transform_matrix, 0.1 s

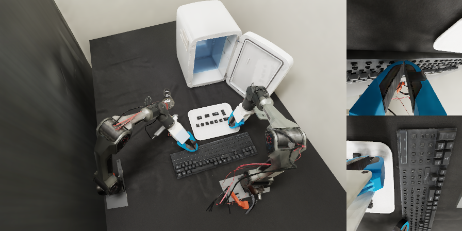R 309 -293 25, -2 0 -100, -98 -22 2, 13. L 173 -76 31, -40 -56 -73, 64 -74 22, 0. Camera -135 26 955, 48 0 -88, -2 -100 -2
right matrix: 0.218 -0.976 -0.021 0.309 -0.976 -0.218 0.000 -0.293 -0.005 0.021 -1.000 0.025; gripper: 0.013
left matrix: 0.662 0.636 -0.395 0.173 0.380 -0.740 -0.555 -0.076 -0.646 0.218 -0.732 0.031; gripper: 0.000

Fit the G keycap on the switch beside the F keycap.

right matrix: 0.223 -0.975 0.012 0.299 -0.975 -0.223 0.002 -0.286 0.000 -0.013 -1.000 0.051; gripper: 0.009
left matrix: 0.664 0.636 -0.394 0.172 0.405 -0.748 -0.525 -0.072 -0.629 0.189 -0.754 0.009
